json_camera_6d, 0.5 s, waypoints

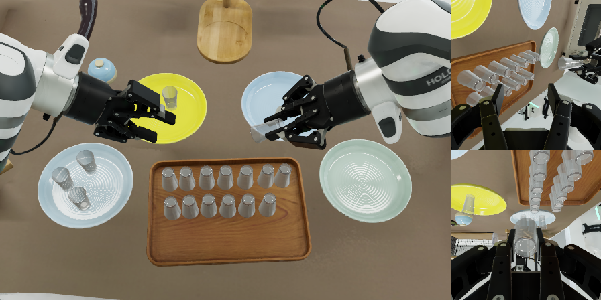R 82 -38 796, -79 32 52, 3 87 -49, 27. L -111 -38 805, 80 31 51, 60 -45 -66, 61. Camera 850, 2 -49 -87
{"right": {"position": [0.082, -0.038, 0.796], "rotation": [0.609, 0.370, 0.702, 0.031, 0.873, -0.487], "gripper": 0.027}, "left": {"position": [-0.111, -0.038, 0.805], "rotation": [-0.019, -0.835, 0.549, 0.596, -0.451, -0.665], "gripper": 0.061}}

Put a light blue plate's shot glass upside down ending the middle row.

{"right": {"position": [0.125, 0.054, 0.798], "rotation": [0.961, 0.099, 0.258, 0.040, 0.874, -0.483], "gripper": 0.000}, "left": {"position": [-0.227, 0.055, 0.809], "rotation": [-0.089, -0.809, 0.581, 0.921, -0.289, -0.262], "gripper": 0.061}}
